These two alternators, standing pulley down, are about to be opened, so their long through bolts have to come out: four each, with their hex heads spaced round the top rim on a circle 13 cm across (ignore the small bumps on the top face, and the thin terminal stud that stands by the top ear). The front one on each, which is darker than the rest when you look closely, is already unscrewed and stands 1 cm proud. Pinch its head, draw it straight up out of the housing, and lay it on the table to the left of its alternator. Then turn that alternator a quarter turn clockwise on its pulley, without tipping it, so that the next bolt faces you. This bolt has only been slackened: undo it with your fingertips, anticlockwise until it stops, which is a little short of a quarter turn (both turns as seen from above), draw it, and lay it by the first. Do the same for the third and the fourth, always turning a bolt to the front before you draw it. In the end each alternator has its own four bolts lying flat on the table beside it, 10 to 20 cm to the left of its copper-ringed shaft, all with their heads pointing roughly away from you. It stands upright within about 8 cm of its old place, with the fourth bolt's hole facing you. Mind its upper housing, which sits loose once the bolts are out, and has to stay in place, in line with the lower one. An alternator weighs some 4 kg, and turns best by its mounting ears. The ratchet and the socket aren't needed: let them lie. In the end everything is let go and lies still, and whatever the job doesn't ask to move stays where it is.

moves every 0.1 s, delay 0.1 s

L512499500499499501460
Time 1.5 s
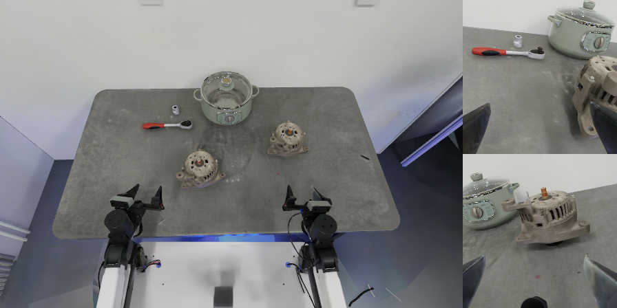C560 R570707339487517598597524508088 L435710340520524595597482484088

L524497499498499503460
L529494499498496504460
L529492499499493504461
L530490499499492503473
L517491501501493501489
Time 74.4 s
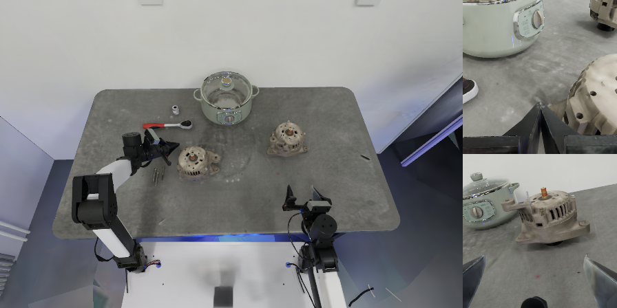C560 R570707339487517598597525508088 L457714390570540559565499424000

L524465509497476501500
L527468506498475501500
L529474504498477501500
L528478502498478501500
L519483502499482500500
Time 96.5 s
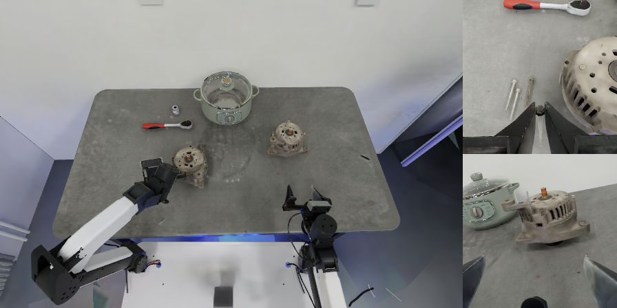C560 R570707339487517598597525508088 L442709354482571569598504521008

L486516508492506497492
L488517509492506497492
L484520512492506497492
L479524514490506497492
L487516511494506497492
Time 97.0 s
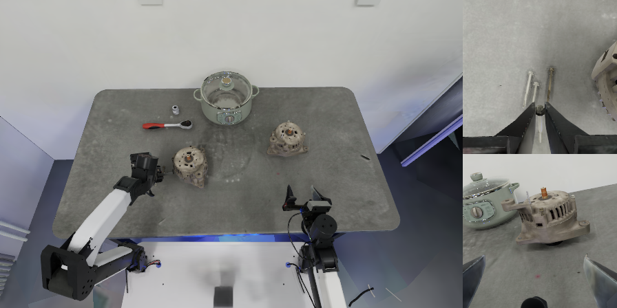C560 R570707339487517598597525508088 L431719358488581557599503516008

L490517513493506497492
L488520518492506497492
L484526520490506497492
L490516514494506497492
L496516517494506497492
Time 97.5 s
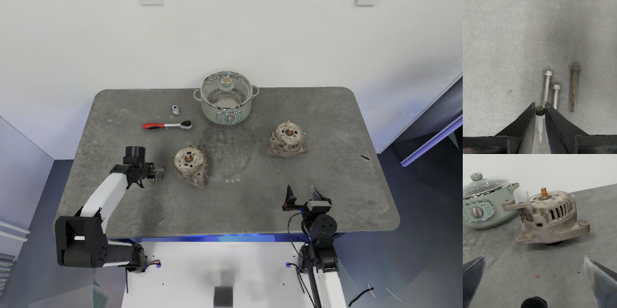C560 R570707339487517598597525508088 L423730364493589544599503510008

L498519521493506497492
L497523521492505498492
L500512512495503498492
L502510509499502498492
L502513508
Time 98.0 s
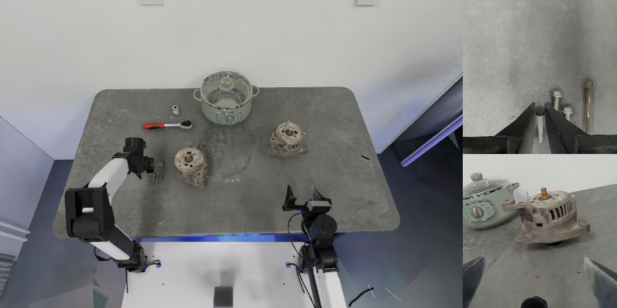C560 R570707339487517598597525508088 L422736372496593537600502506008

L502515508
L503516504
L503515501
L503514500
L503514499498501499492
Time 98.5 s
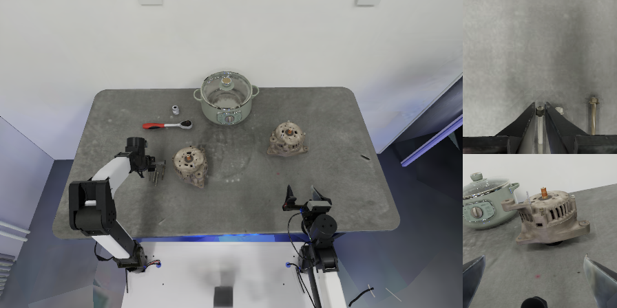C560 R570707339487517598597525508088 L421741375496592539600502506008

L503513498497501499492
L503513497497501498492
L503514496497501498492
L503512496498501498492
L503509495498501498492
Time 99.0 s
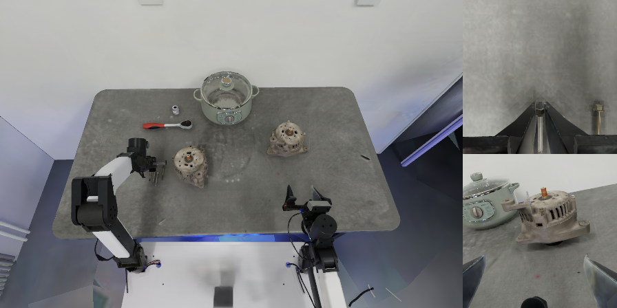C560 R570707339487517598597525508088 L421744376496592539600502506008

L503507495497501498514
L503506495497501499506
L503506495498501499500
L502502499
L502501499
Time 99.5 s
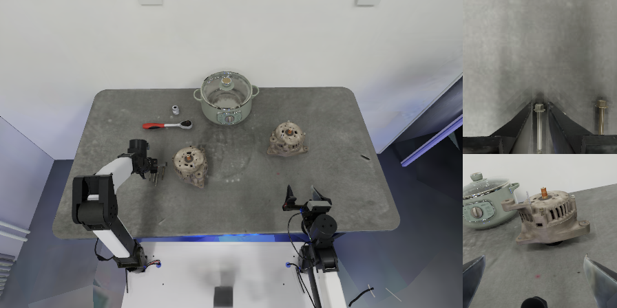C560 R570707339487517598597525508088 L422745375496593537600502506013

L502501499
L502501500
L502501500
L502501500
L502501500
L502501500
L502501500
L502501500
L502501500
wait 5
R499500511499500498460 L500495498
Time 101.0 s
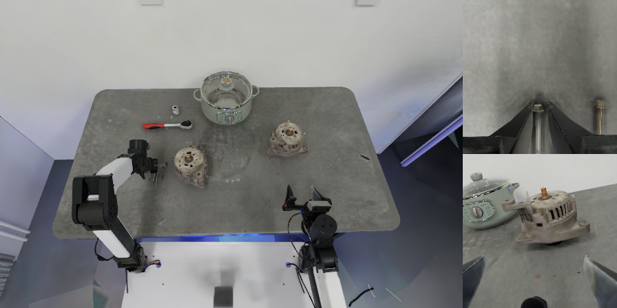C560 R570707339487517598597525508088 L422745375497593537600501505013

R498500521497501496460 L500489496
R498496531498501494460 L500478492502501499500
R499491537499501493461 L499470491506502498500
R499490536500501493473 L498470491508502498500
R499491537500501493488 L496472485509501499509
